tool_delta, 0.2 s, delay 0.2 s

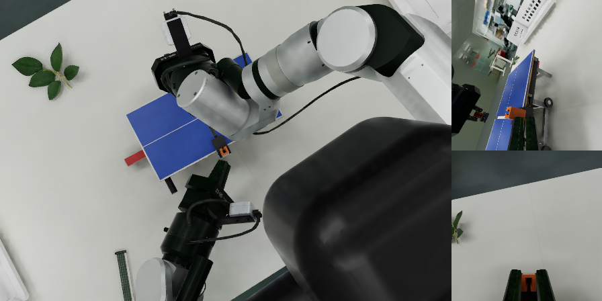R -95 1030 340, -36 73 58, 91 12 41, 14. L -9 1068 133, 39 22 90, 38 85 -37, 0. Camera 1167, 0 99 16, 100 0 0

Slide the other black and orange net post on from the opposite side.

R494501514497502492486 L505510504499497499500
